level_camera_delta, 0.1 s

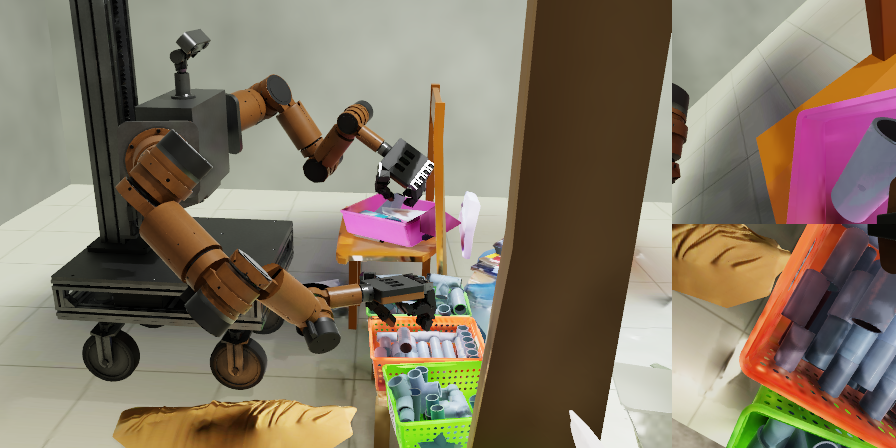R 183 834 1525, 8 99 8, -97 6 24, 59, tips -95 -72 150, -110 -133 155, -85 -150 152, -37 -90 42, -19 -109 35. L 217 674 2099, -21 81 54, 98 15 16, 28, tips -95 76 147, -98 118 148, -62 118 142, -36 90 43, -18 109 35. Camera 973, 0 34 94, 100 0 0

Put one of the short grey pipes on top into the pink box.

R500500500500500500499t500500500i500500500m500500500r500500500l500500500 L498514499500499500499t500499501i500500501m500500500r500500500l500500500
